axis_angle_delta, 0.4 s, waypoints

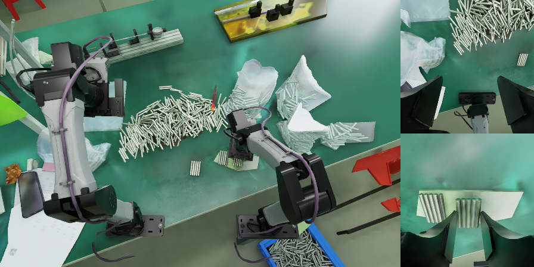R 250 -145 33, 28 -4 -96, -17 -98 -1, 36. L 280 274 310, 48 -1 -88, -1 -100 1, 87. Camera -105 -15 913, 46 2 -89, 1 -100 -2

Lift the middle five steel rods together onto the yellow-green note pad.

right position: -0.1 0.4 -0.9; rotation: -0.18 0.98 0.06 1.8; gripper: 3.0
left position: 0.0 0.0 0.0
